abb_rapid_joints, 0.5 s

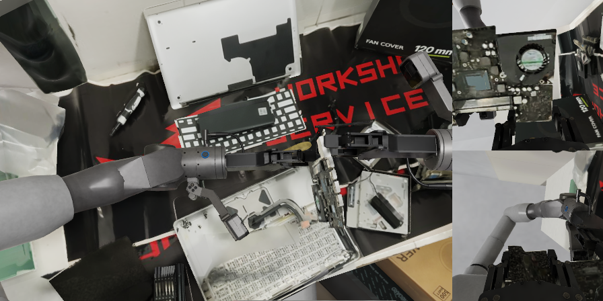R joints 23 70 -39 -106 125 57 30, 330 -89 353, 1 100 -5, 17 -5 -98, 52. L joints -56 40 101 -88 51 -18 41, 352 -82 222, 5 -100 6, 17 -5 -98, 52. Camera 132 52 894, 33 1 -95, 2 -100 0
T_ROB_R: MoveAbsJ [23.3,69.6,-39.5,-105.9,124.8,56.7,29.8], vmax, fine, tool0;
T_ROB_R: g_MoveTo 52.1;
T_ROB_L: MoveAbsJ [-56.2,40.1,100.8,-87.7,51.4,-18.0,40.8], vmax, fine, tool0;
T_ROB_L: g_MoveTo 51.9;

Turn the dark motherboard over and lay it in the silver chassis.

T_ROB_R: MoveAbsJ [23.3,69.6,-39.6,-105.9,124.7,56.7,29.7], vmax, fine, tool0;
T_ROB_R: g_MoveTo 11.4;
T_ROB_L: MoveAbsJ [-56.3,40.1,100.8,-87.8,51.4,-18.0,41.0], vmax, fine, tool0;
T_ROB_L: g_MoveTo 72.4;
